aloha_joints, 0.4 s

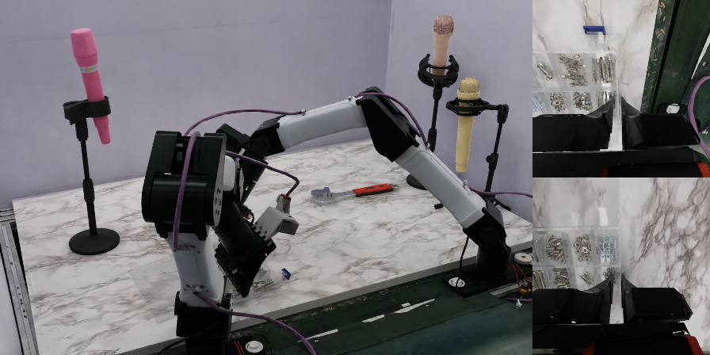R joints 49 139 118 -41 -25 -36, 325 146 30, -3 60 -80, 100 3 -2, 13. L joints -32 64 34 -45 23 54, 137 176 29, 0 -44 -90, -100 -1 1, 13. Camera -772 567 671, 83 -40 -39, -43 -90 0
[-0.559, 1.118, 0.585, -0.793, 0.399, 0.951, 0.15, 0.852, 2.422, 2.057, -0.713, -0.443, -0.623, 0.15]

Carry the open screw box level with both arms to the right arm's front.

[-0.557, 1.123, 0.588, -0.800, 0.407, 0.950, 0.00, 0.849, 2.422, 2.062, -0.740, -0.418, -0.632, 0.00]
